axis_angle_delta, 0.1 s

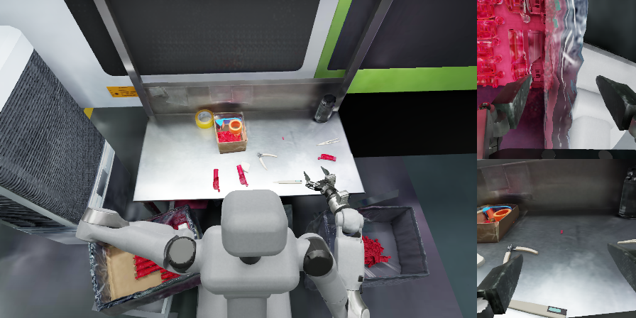R 417 -325 172, 92 28 -27, 29 -96 0, 88. L 119 251 -174, 4 -6 -100, 34 -94 7, 67. Camera -154 38 1262, 50 -1 -86, -1 -100 0

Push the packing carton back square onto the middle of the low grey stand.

left position: -1.7 -0.1 -2.3; rotation: 0.75 0.58 -0.32 2.3; gripper: 6.6
